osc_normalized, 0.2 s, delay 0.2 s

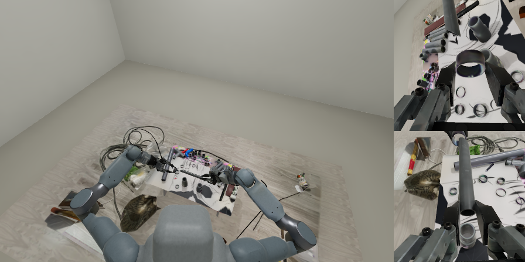R 462 -84 198, 29 77 -57, 94 -35 0, 19. L 523 98 182, -7 -83 -55, -72 42 -55, 33. Camera -88 -18 1243, 68 -3 -74, 0 -100 3

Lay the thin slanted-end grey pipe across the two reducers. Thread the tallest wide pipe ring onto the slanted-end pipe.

[-0.002, 0.005, 0.002, 0.009, 0.003, 0.004, 1.00, -0.016, -0.055, 0.009, -0.023, 0.017, 0.011, 1.00]
